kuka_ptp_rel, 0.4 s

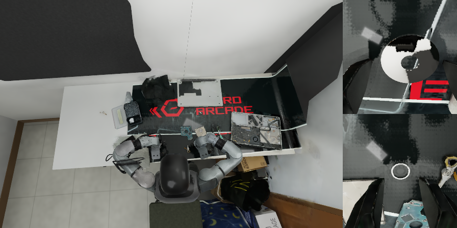R joints -68 -68 61 -18 -29 -55 71, 194 -144 33, -1 0 -100, -28 96 0, 36. L joints -98 66 -105 -22 18 -18 -59, 208 115 12, 1 0 -100, -2 100 0, 78. Camera 67 17 1096, 31 0 -95, -4 -100 -1

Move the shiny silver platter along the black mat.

R: PTP_REL {A1 -0.02, A2 0.04, A3 0.04, A4 0.10, A5 0.01, A6 -0.10, A7 -0.02}
L: PTP_REL {A1 -0.12, A2 -0.27, A3 -0.11, A4 0.13, A5 0.18, A6 -0.30, A7 -0.05}
L: GRIP(65.3)
